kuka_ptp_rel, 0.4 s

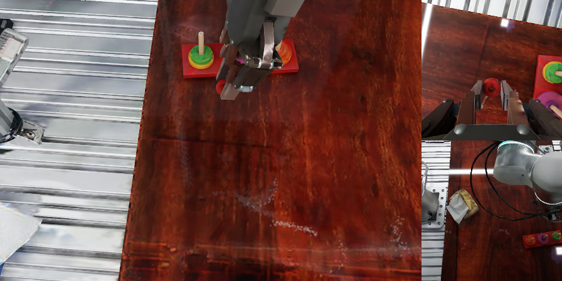R joints -4 -25 7 120 15 69 -25, 596 -59 93, 25 16 -95, 25 -96 -9, 25. Camera 595 264 557, 3 -45 -89, -100 -8 1

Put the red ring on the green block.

PTP_REL {A1 -16.78, A2 -4.68, A3 9.85, A4 -1.97, A5 5.96, A6 11.28, A7 -13.64}
GRIP(0.2)
